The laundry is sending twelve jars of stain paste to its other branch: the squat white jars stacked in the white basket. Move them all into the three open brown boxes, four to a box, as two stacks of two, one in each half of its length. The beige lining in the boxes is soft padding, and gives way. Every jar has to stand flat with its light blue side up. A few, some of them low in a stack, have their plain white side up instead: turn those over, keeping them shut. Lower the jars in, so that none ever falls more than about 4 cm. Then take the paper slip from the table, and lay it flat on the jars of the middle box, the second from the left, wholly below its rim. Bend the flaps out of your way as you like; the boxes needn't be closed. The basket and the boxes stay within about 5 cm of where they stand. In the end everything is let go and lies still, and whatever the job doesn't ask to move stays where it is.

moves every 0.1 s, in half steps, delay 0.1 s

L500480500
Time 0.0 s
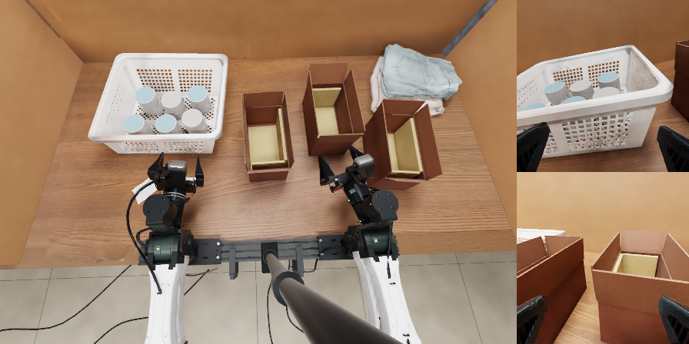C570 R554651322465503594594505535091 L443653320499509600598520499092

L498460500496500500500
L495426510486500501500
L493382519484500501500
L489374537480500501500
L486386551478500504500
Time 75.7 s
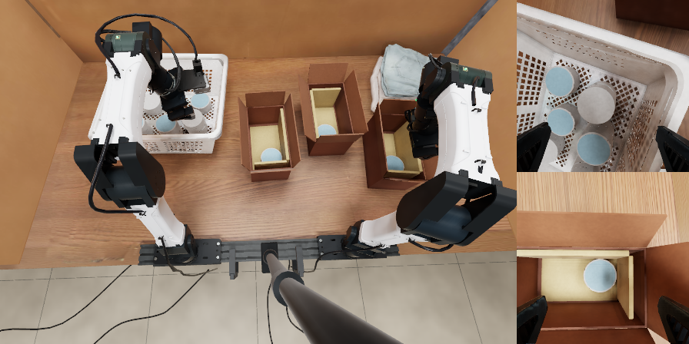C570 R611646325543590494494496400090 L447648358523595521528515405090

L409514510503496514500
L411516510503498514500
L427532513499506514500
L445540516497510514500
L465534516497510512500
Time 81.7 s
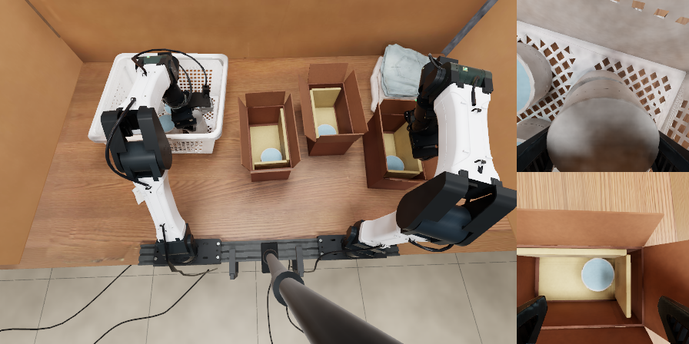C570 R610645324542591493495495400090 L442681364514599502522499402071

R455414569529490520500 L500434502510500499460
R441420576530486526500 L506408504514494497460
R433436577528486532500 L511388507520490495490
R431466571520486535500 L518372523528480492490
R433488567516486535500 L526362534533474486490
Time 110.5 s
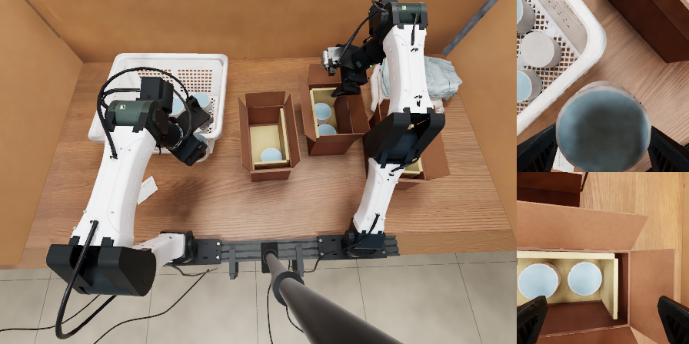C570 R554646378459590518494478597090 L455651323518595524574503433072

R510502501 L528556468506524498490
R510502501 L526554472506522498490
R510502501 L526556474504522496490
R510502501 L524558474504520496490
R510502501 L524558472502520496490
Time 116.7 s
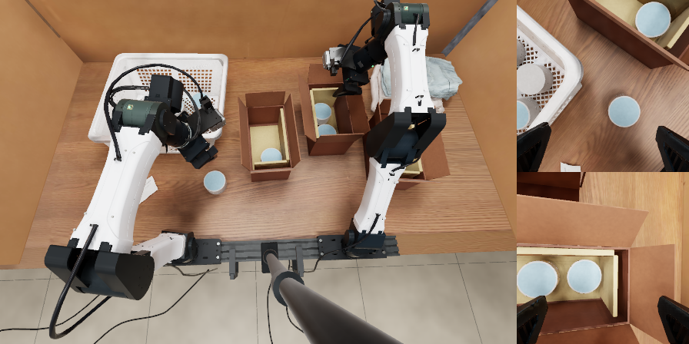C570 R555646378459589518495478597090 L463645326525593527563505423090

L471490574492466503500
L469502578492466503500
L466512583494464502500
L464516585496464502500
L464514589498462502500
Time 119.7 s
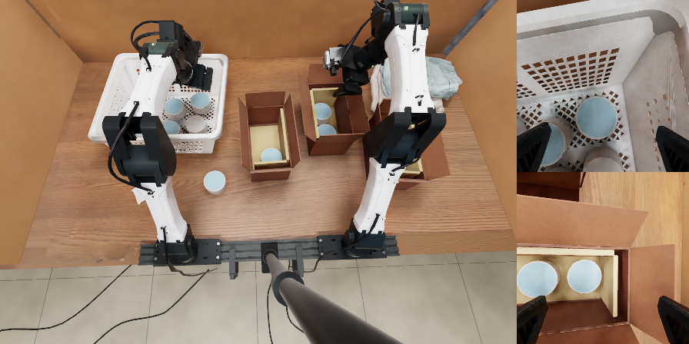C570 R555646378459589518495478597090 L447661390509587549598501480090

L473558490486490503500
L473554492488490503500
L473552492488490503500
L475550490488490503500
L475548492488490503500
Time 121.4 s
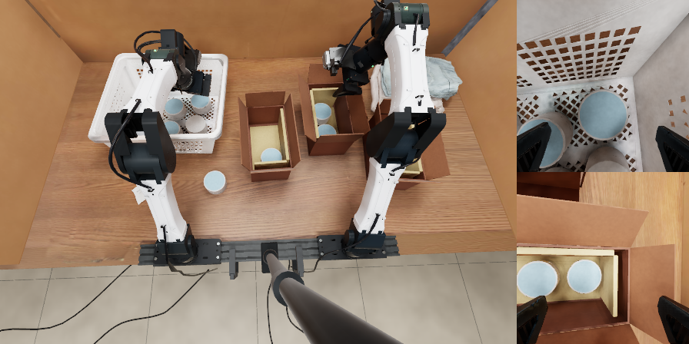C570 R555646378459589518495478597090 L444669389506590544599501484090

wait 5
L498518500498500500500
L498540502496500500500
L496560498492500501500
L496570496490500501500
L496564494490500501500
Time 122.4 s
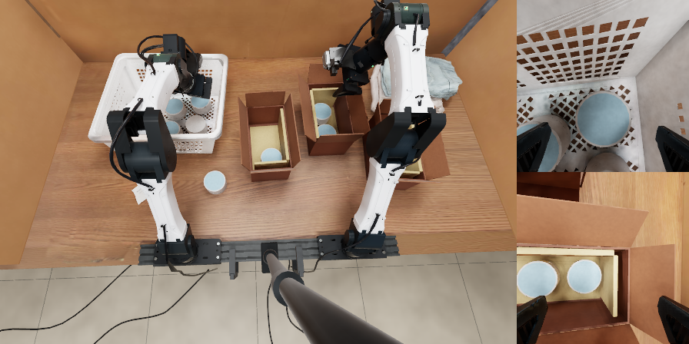C570 R555646378459589518495478597090 L444674389506590543599501484090

L496544496492500501500
L498532498
L498528500
L498530498496500500500
L498532496494500500500
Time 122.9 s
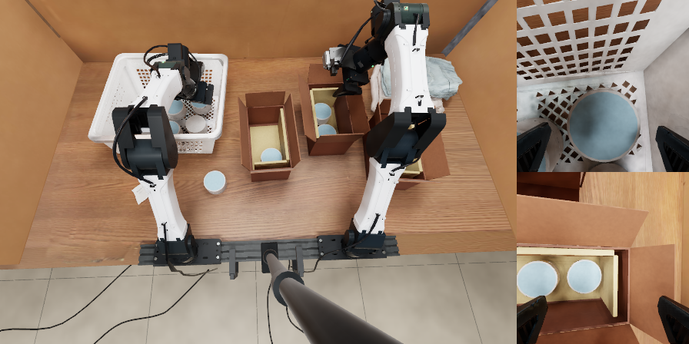C570 R555646378459589518495478597090 L444682389506591540599501484090

L498530498494500500500
L498522498
L498522498
L498522500
L498522498
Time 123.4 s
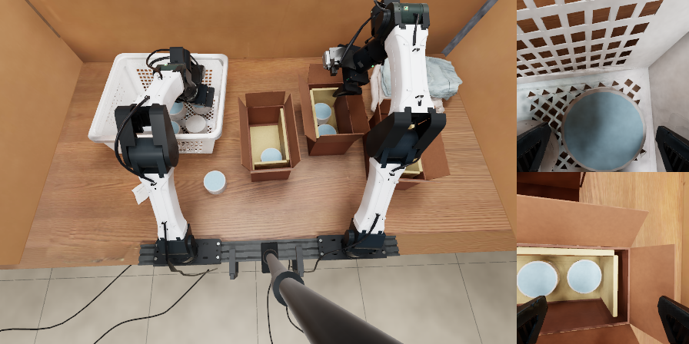C570 R555646378459589518495478597090 L444685389506592539599501484090

L498518496
L498514496
L498510498
L498508500
L498508498
L498508500
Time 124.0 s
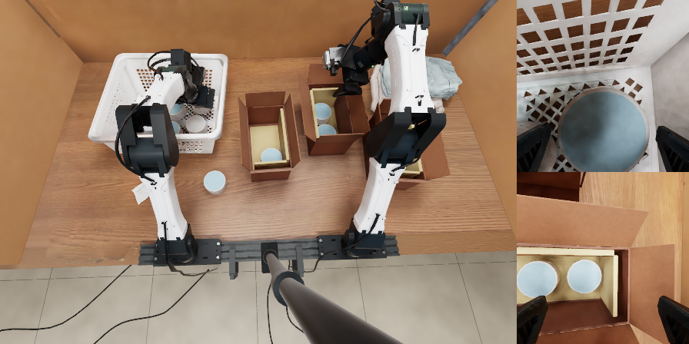C570 R555646378459589518495478597090 L444687389506592539599500484090

L498506500
L500506500
L498506500
L498506500
L498506500
L498504500
L498504500
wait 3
L501484508502502500460
L499466516508502499460
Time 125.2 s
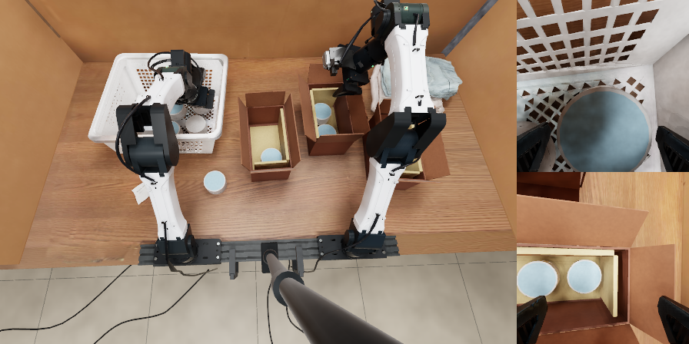C570 R555646378459589518495478597090 L443688388506592538599500484080

L499436516512502499460
L499408516514500501460
L498376504516500501460
L502346496520502501490
L500350506524502500490
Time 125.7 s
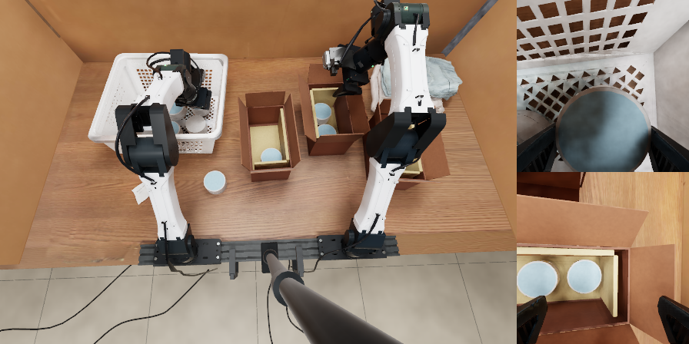C570 R555646378459589518495478597090 L443687385506594532599499485071

L509320511530506502490
L507348518528506502490
L514336505524510500490
L534324504522518500490
L533344508522518500490
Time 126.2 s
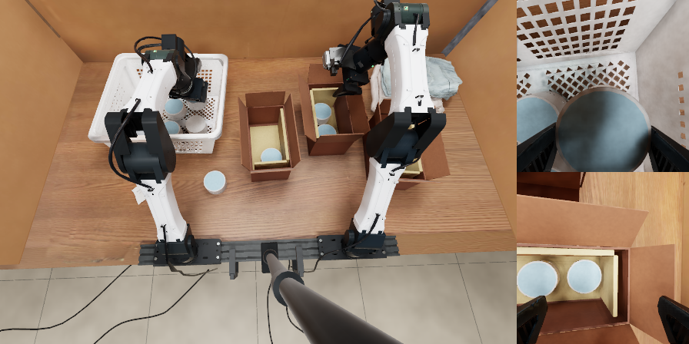C570 R555646378459589518495478597090 L443671382506595532599500484071

L545334515528524500490
L566340499522536498490
L562368504522532498490
L573378507522536496490
L579408488512542497490
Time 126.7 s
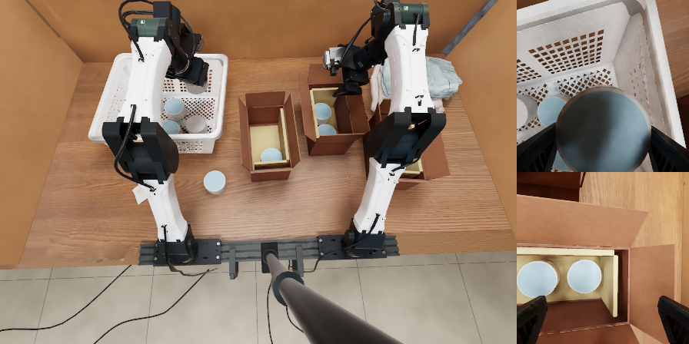C570 R555646378459589518495478597090 L450647381509593535595502470071

L591414488512550497490
L578434493512544495490
L582452490512546495490
L585466484510550495490
L598464471510556495490
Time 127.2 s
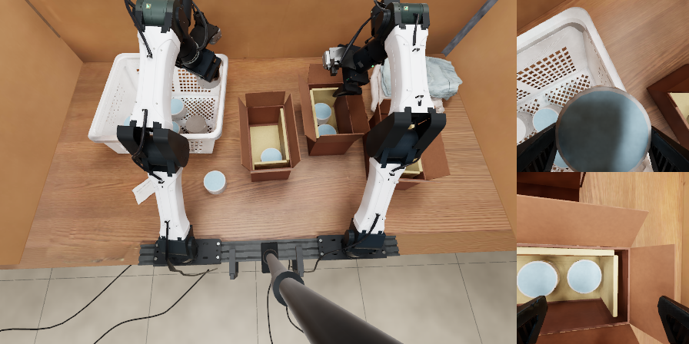C570 R555646378459589518495478597090 L461640379517593532586502450071

L606456468514560493490
L604448463518560493490
L599442461519560491490
L595438453521560490490
L595430447523562490490
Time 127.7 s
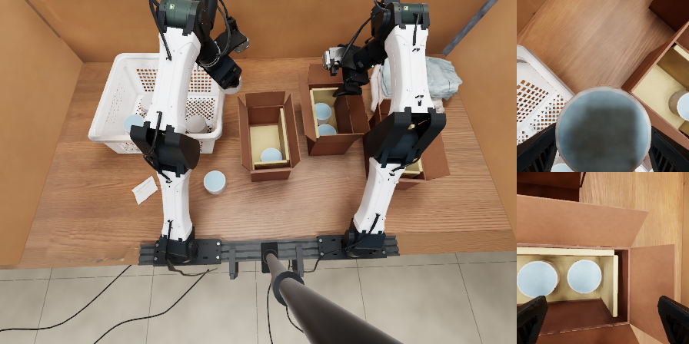C570 R555646378459589518495478597090 L480639373528592526563502422071

L592428437525562488490
L589422430525562488490
L583428422521560486490
L579440420517558487490
L569464421507552489490
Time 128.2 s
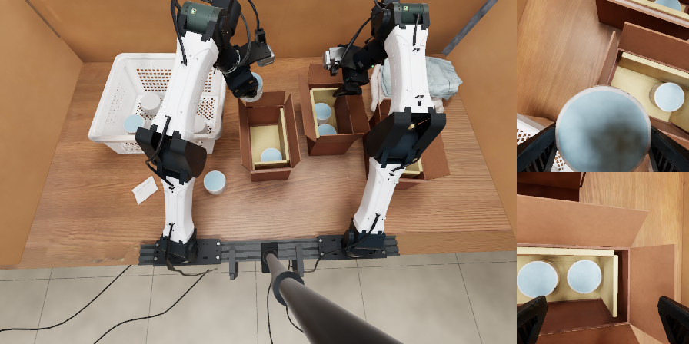C570 R555646378459589518495478597090 L494637365537591519536505407071

L557476430501546490490
L546476441501536490490
L537480455501528490490
L534484466501522490490
L532482472501518490490
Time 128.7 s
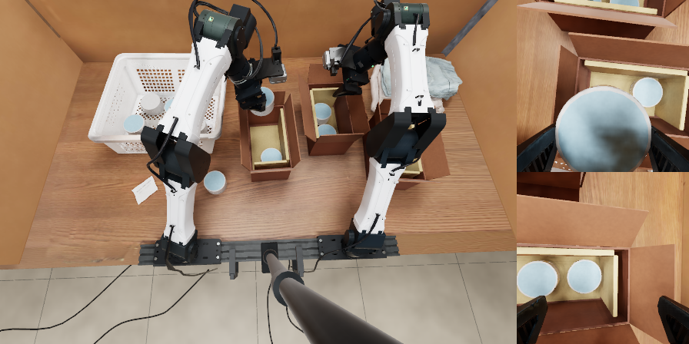C570 R555646378459589518495478597090 L501641357540592507516501401071

L532484476501516490490
L531486478501514490490
L529492482499512492490
L527492488499510492490
L528494492499508492490
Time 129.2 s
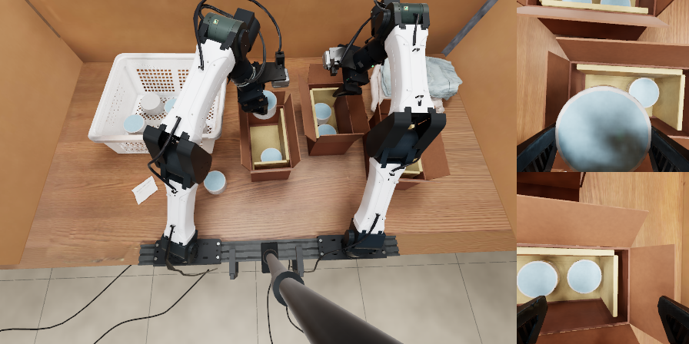C570 R555646378459589518495478597090 L503642356540592504511500401071

L530494494499508492490
L528486492501508490490
L526476492505508490490
L525470490505508490490
L525470490505508490490
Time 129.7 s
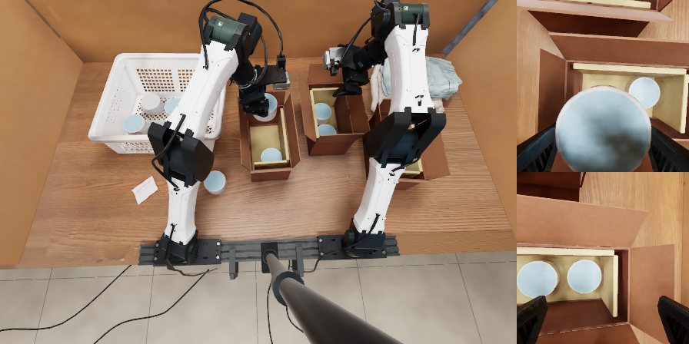C570 R555646378459589518495478597090 L504646356539592501511497401071

L525470490505508490490
L525468490507508489490
L525468490507508489490
L523468490505508490490
L523468490505508490490
L523468490507508489490
L523470490505508490490
L523470490505506490490
L523470490505506490490
L531490488505508490490
L539510485505510490490
L534534476501510490490
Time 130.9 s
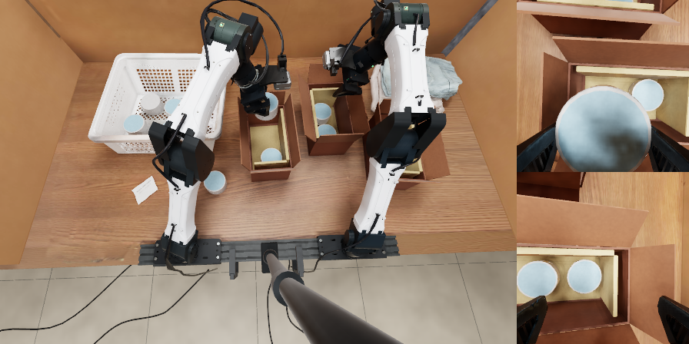C570 R555646378459589518495478597090 L505648358539592502510498401071

L526534468503508490490
L518522471507506487490
L516514473509506487490
L518516477509506487490
L519522481507506487490
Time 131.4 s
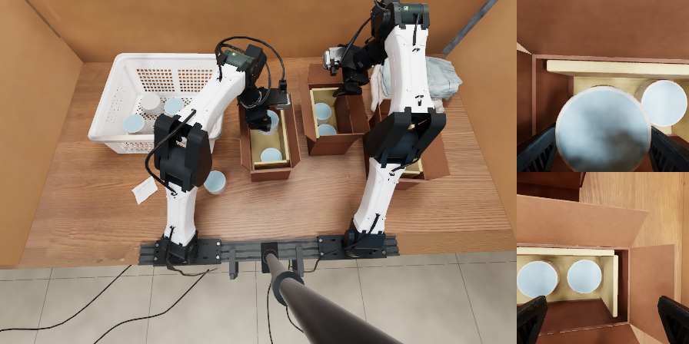C570 R555646378459589518495478597090 L506668356539592500509496400071

L521524480507506489490
L521522482507506489490
L523498484507506489490
L525494486505506492490
L530494492508506493490
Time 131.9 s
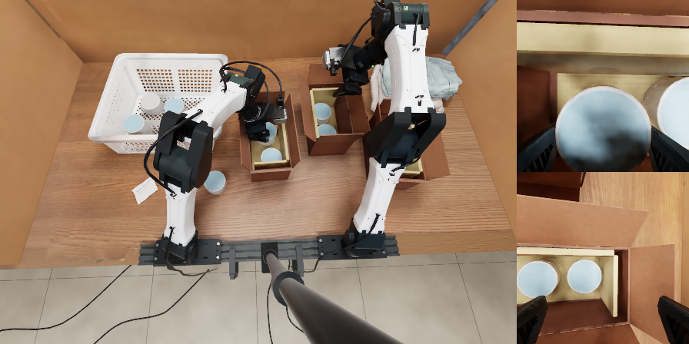C570 R555646378459589518495478597090 L506682355539592500508496400071

L530500492506506494490
L527504488502504496490
L525506490
L523510490500504498490
L521508488
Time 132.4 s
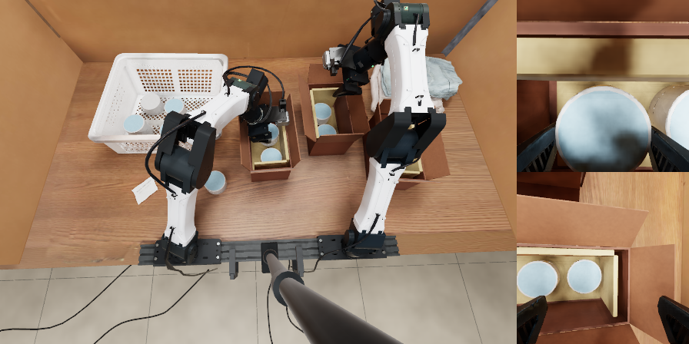C570 R555646378459589518495478597090 L508685355539592502507500400071

L521508488
L522504492502502498490
L516502493
L510498495500500498490
L508496495
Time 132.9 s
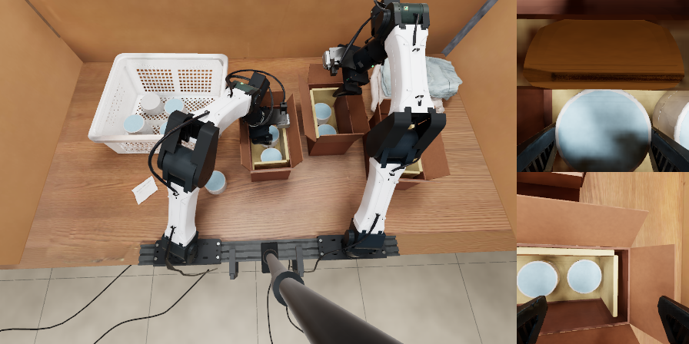C570 R555646378459589518495478597090 L509688355538593503507500400071

L510494497
L510494495
L510494495
L510494495
L510494495
L512494495
L510494497
L510494497
L510494497
L510494497
L510494497
L510494495
L510494497
L512478503504500494514
L515464511507500491508
L511434513509500489506
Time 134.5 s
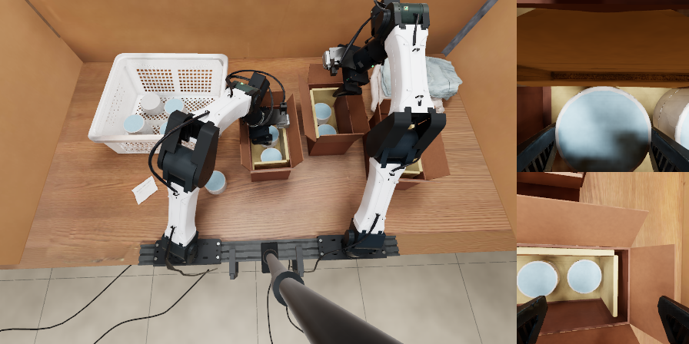C570 R555646378459589518495478597090 L508688355538593503507500400076

L507406514511502487500
L505380518515502485500
L508356522519502483500
L503344520519502483500
L501352518519502485500
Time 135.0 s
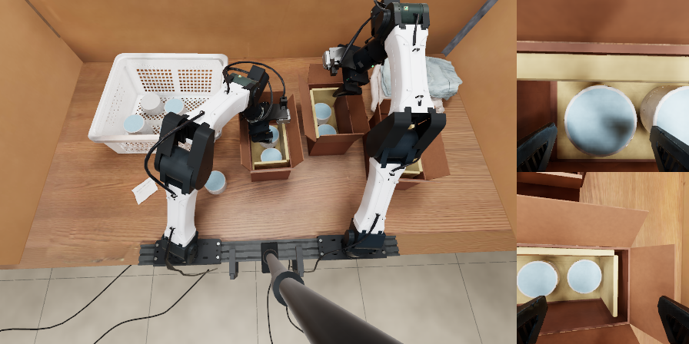C570 R555646378459590518495478597090 L508679354540592501508498400079

L501358514517502487500
L503362510515504489500
L503360508515504489500
R500494498 L503358508515504489500
R500488498502500502500 L500364506513502491500
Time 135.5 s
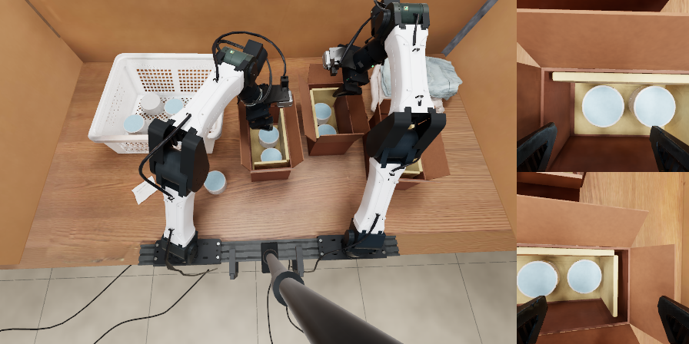C570 R555646378459590518495478597090 L508658355542591502508499400079

R500486502 L501390508513502491500
R492466499508502501500 L491416513510498493500
R484446497512502501500 L479436512502494498500
R459446493508506501500 L456458529500484498511
R437448490506510502500 L441476542502474500511
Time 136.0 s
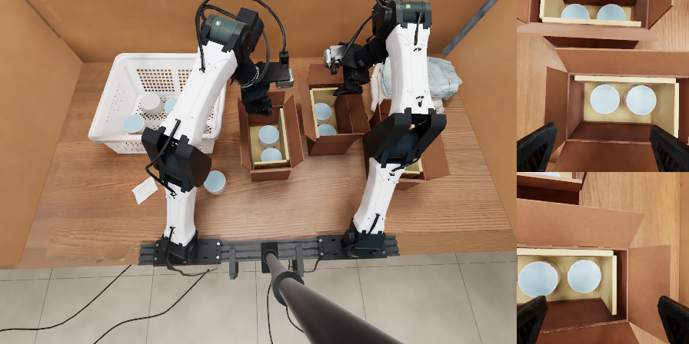C570 R555644378459589519495477597090 L506639355544590506510502401081

R417466482500512500500 L425496543500468500507
R414476480496516498500 L421506540496464502500
R432486481494518496500 L430510531496468504500
R438496480492522497500 L428502525498468504500
R438500478492522495500 L423498523500466504500
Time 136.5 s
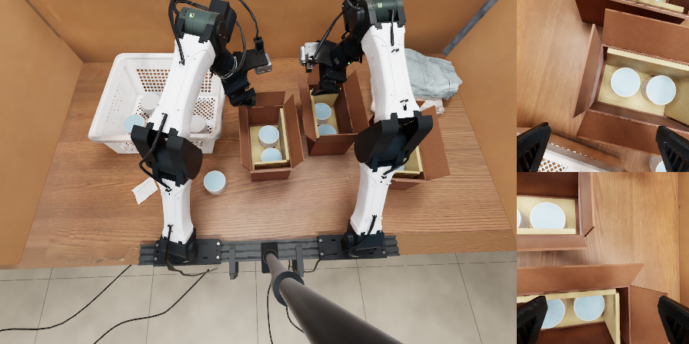C570 R536642375459590517500481598090 L491642365541590514532500405090

R434498473492524495500 L415492522502464502500
R430492469496522496500 L409478516504462502500
R431490465496524496500 L409466512508462501500
R452486471498522496500 L430456505510470501500
R454486471498522498500 L430456503510470503500
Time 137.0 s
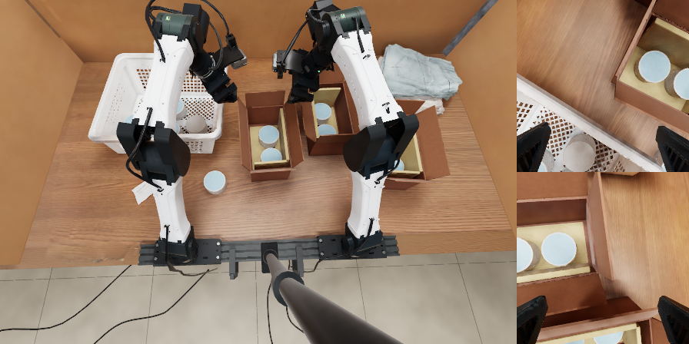C570 R521644370463592515507486599090 L475646370536591519552498414090

R450488469500522498500 L426460501510470503500
R443486462498524498500 L414460502510464503500
R435484454498524498500 L406458499510462503500
R436482452500524500500 L407456494512462503500
R441482454502526500500 L409454492512462503500
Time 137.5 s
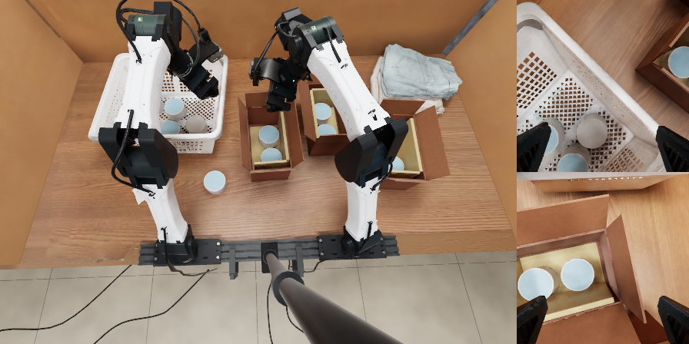C570 R507644362465592515516490598090 L459645373529591528569500427090

R446480452502526502500 L409454488512462503500
R446478450502526502500 L411454486512462503500
R450478445502526504500 L408456480512462503500
R450478445502528504500 L410456478512462503500
R454480443502528506500 L412456474512462503500
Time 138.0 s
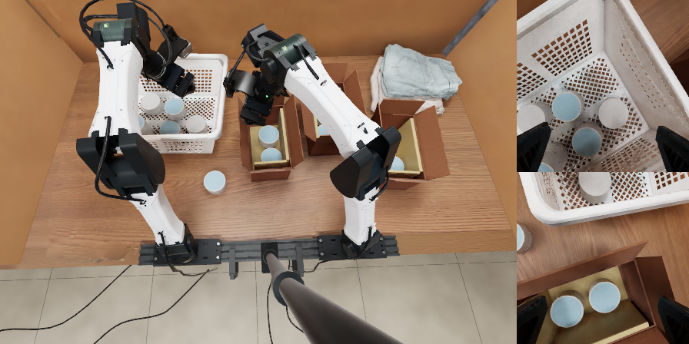C570 R491643349466592518526491596090 L438642372519590539586503449090

R454480443502528506500 L412456474510462505500
R458482441500528506500 L414460470510460505500
R458484443503528508500 L414464470510460505500
R460488441501528508500 L413470466508460503500
R464492440500528506500 L413472464508460503500
